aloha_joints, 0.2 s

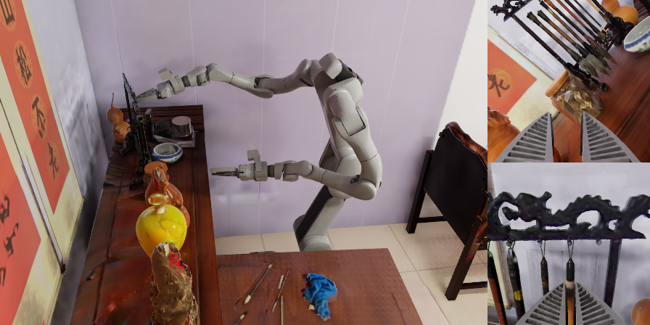R joints -34 -42 -11 -84 42 -39 8, 839 -345 570, 95 20 -25, 20 -98 0, 8. L joints 100 16 34 -126 51 25 12, 489 26 382, 98 -19 -8, -18 -62 -76, 36. Camera 517 1572 1486, -8 -82 -56, -99 10 0
[1.744, 0.285, 0.599, -2.204, 0.894, 0.430, 0.211, 0.30, -0.586, -0.731, -0.188, -1.472, 0.742, -0.688, 0.145, 0.07]

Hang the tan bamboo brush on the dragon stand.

[1.744, 0.285, 0.599, -2.204, 0.893, 0.430, 0.211, 0.30, -0.570, -0.723, -0.200, -1.450, 0.733, -0.681, 0.149, 0.00]
